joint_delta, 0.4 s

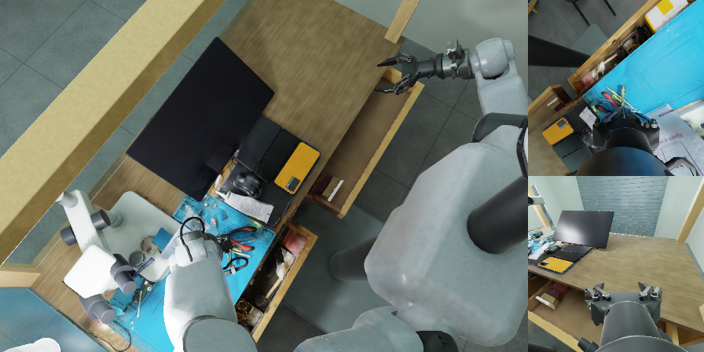R joints 82 -74 -86 116 5 -29 -78, 292 -453 85, 75 31 -58, 37 -93 -1, 89. L joints 108 61 -34 -110 60 -22 -14, 395 238 56, 0 -21 -98, 58 80 -17, 9. Camera 248 258 1059, 16 -24 -96, -83 -55 0

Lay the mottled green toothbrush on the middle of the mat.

L464468540454327485615491
